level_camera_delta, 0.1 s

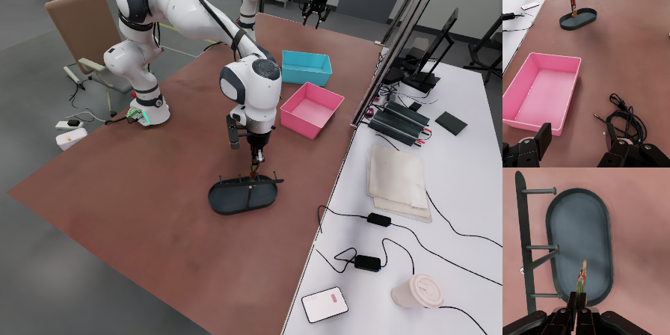R 53 627 505, 0 100 0, -19 0 98, 7. L 349 483 1337, -31 71 -64, -90 0 43, 61. Camera 851, 5 80 60, 100 -6 0

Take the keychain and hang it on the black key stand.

R498499501500500500493 L499499498500500500499
